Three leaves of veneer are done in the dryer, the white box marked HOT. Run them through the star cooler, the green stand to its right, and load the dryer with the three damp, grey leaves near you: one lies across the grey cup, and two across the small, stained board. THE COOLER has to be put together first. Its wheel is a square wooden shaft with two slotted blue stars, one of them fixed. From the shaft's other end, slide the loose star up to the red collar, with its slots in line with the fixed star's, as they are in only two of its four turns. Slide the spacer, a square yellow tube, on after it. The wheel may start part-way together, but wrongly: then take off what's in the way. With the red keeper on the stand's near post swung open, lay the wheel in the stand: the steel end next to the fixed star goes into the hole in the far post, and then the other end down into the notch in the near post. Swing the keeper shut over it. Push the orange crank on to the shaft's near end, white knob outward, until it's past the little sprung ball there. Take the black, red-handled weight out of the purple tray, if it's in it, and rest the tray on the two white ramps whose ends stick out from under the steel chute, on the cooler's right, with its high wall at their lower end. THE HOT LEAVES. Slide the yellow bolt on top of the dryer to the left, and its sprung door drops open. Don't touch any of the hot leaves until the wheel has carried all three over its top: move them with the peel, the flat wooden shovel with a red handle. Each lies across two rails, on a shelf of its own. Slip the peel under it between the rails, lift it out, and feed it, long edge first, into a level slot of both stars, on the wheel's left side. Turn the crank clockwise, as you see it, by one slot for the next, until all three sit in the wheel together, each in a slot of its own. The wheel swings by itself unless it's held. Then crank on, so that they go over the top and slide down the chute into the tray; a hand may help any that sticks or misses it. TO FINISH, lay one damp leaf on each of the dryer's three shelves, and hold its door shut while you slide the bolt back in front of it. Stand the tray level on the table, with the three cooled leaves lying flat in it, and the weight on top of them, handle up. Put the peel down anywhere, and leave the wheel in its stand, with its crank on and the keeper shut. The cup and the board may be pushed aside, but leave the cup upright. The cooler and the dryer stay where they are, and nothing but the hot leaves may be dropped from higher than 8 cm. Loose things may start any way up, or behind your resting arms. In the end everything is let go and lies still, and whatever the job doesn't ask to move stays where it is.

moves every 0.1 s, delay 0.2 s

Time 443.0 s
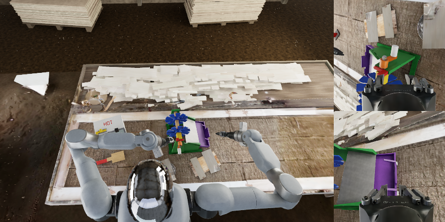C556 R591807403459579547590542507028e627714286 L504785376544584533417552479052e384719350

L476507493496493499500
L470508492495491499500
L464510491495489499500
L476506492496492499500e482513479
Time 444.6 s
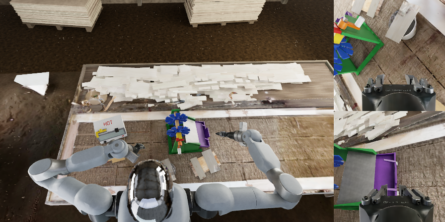C556 R591807403459579547590542507028e627714286 L457796364533589531445544429052e351725310

L476508493496493499500
L470509493495490499500
L462510494495488499500
L474507496496492500500
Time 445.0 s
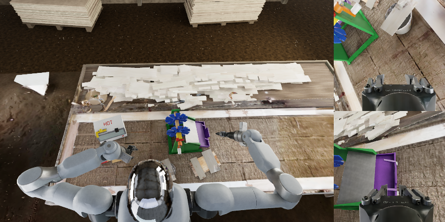C556 R591807403459579547590542507028e627714286 L446798362531591530455541421052e346721298

L474509496496493500500
L469511495495491499500
L461514496494488500500
L473511496495492500500
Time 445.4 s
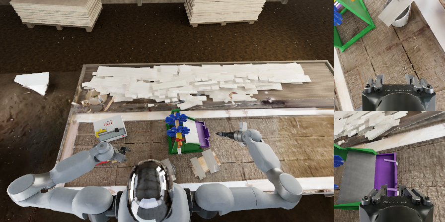C556 R591807403459579547590542507028e627714286 L435801360528592528466537414052e343717288

L474512497495493500500
L469514497495491500500
L462516497494489500500
L474512497495492500500
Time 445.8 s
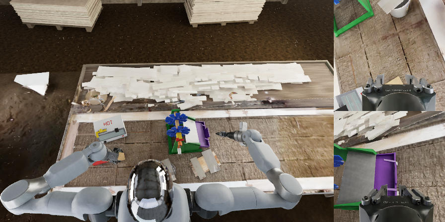C556 R591807403459579547590542507028e627714286 L424804359526593525477531408052e342713281

L473513499495492500500
L469516499494491500500
L462519500493489501500
L474514499495492501500
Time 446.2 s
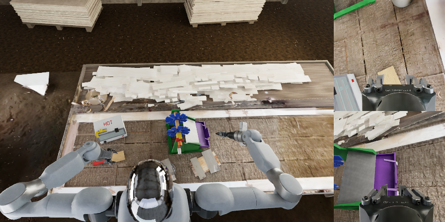C556 R591807403459579547590542507028e627714286 L413809359524595522488525404052e342710277

L474515499495493501500
L470518500494492500500
L464522501493490500500
L474516500495493501500
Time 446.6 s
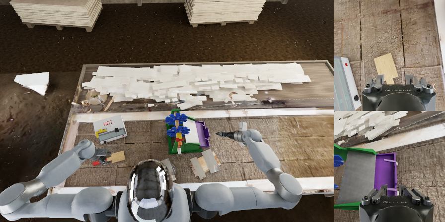C556 R591807403459579547590542507028e627714286 L403814360521596518499518402052e342710277

L475516500495493501500
L472519501494492500500
L466521501493491501500
L474516500494493501500
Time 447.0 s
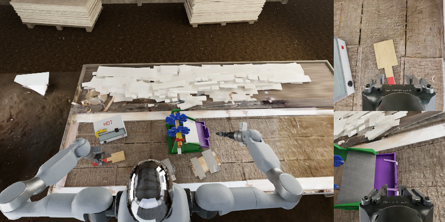C556 R591807403459579547590542507028e627714286 L392820361519597513510512401052e342711278

L479513500495494500500
L481513499496494500500
L481513499496495501500
L486511498496496501500
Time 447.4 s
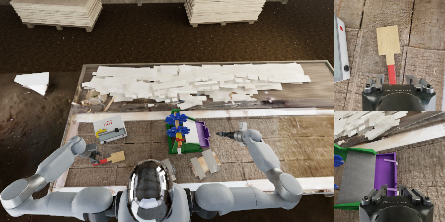C556 R591807403459579547590542507028e627714286 L383825362518598509519505402052e342713281

L489509498497497500500
L490508497497497500500e500507500
L492507497498498500500e500507500
L493505499498498500500
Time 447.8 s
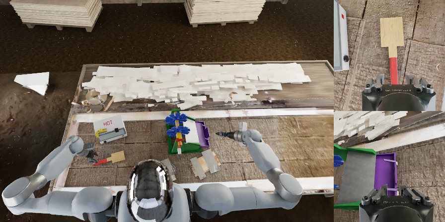C556 R591807403459579547590542507028e627714286 L378828363517598506524502403052e343714283

L493505499
L493505499498498501500
L494505498
L497504498
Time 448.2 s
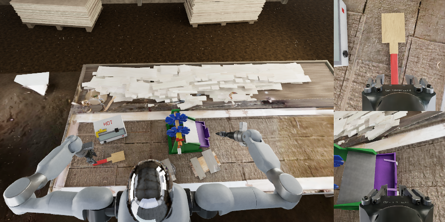C556 R591807403459579547590542507028e627714286 L375830363517598505526500403052e343716283

L498503498
L499502498
L499502498
L500502498
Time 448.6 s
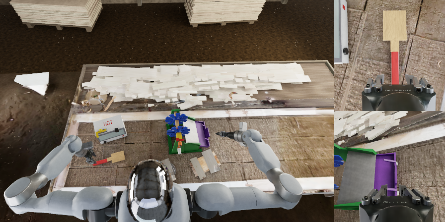C556 R591807403459579547590542507028e627714286 L374830363517599504527499404052e343717284

L500502498
L500502498
L499502498
L499502498
L500502498
L500502498
L500502498
L500501497
L503516497500499501500
L506531497501498501500
L507526494
L503522495499499501490
L502525501500500501490
L503523497499500500484
